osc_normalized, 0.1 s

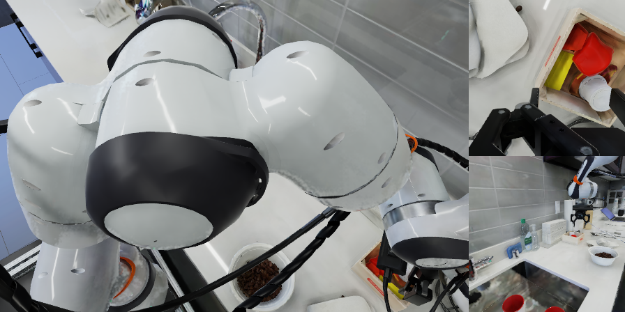R 491 -352 122, 4 -4 -100, 89 46 2, 75. Camera 90 -270 805, 34 47 -82, 81 -59 0

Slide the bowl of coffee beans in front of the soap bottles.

[-0.151, 0.060, -0.019, 0.018, 0.023, -0.170, -1.00]
